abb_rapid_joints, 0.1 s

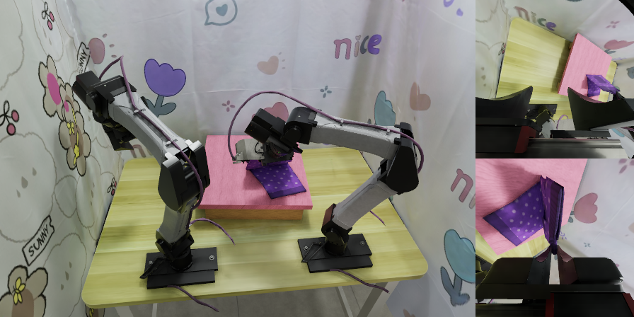R joints 63 67 67 -65 37 -41, 209 -89 234, 69 2 -72, 72 7 69, 12. L joints 44 71 92 -83 36 18, 218 312 303, 68 -16 -72, 15 -93 35, 80. Camera -524 125 841, 76 -8 -65, -11 -99 0
T_ROB_R: MoveAbsJ [62.8,67.0,67.2,-65.1,36.9,-40.6], vmax, fine, tool0;
T_ROB_R: g_MoveTo 11.6;
T_ROB_L: MoveAbsJ [43.9,70.8,91.5,-82.5,35.9,17.6], vmax, fine, tool0;
T_ROB_L: g_MoveTo 79.5;

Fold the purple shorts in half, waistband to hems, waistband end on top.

T_ROB_R: MoveAbsJ [78.5,63.5,55.5,-68.3,53.7,-17.8], vmax, fine, tool0;
T_ROB_R: g_MoveTo 0.3;
T_ROB_L: g_MoveTo 80.4;
